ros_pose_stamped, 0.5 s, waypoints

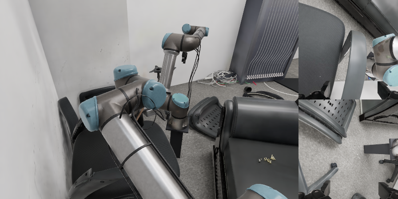R 25 -1040 551, 5 53 -85, 11 84 53, 88. L 119 205 737, -13 17 -98, -62 76 22, 88. Camera -29 683 1322, 17 -80 -57, -98 -21 0
right_pose: {position: {x: 0.0248, y: -1.0397, z: 0.5507}, orientation: {x: 0.059, y: 0.959, z: 0.277, w: 0.010}}
right_gripper: {position: 0.0876}
left_pose: {position: {x: 0.1194, y: 0.2051, z: 0.7375}, orientation: {x: 0.333, y: -0.937, z: -0.104, w: 0.034}}
left_gripper: {position: 0.0876}

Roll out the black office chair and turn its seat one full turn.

left_pose: {position: {x: 0.1109, y: 0.1999, z: 0.7371}, orientation: {x: 0.051, y: -0.991, z: -0.106, w: 0.063}}
